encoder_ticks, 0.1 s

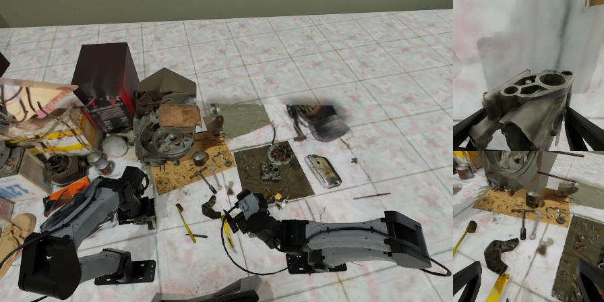R joints 76 58 25 3 39 16, 171 -67 144, 76 51 -40, 58 -81 7, 97. L joints -14 72 42 -59 1 -26, 177 284 50, 1 -2 -100, 21 -98 2, 79. Camera -151 -30 929, 57 -1 -82, -5 -100 -2
2918,2711,2330,2080,2487,2231,97,1894,2863,2524,1373,2058,1758,79

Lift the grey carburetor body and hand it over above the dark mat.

2918,2711,2330,2080,2487,2231,98,1889,2879,2521,1377,2050,1752,38
